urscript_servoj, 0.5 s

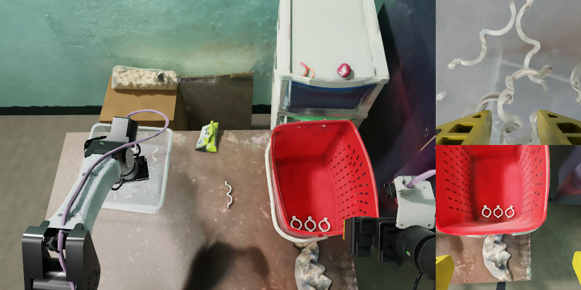R joints -13 77 99 -83 -5 -11, 278 -299 312, 49 -2 -87, -1 -100 1, 94. L joints -4 132 107 -53 -4 -15, 493 221 31, 21 5 -98, 18 -98 -1, 35. Camera 153 -1 864, 46 -2 -89, -1 -100 1
servoj([-0.2254, 1.3482, 1.7217, -1.4436, -0.0919, -0.1933]) # right
rq_move(0) # right
servoj([-0.0785, 2.3062, 1.8660, -0.9168, -0.0632, -0.2573]) # left
rq_move(160) # left

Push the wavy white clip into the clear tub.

servoj([-0.0784, 2.3040, 1.8803, -0.9225, -0.0604, -0.2576]) # left
rq_move(159) # left
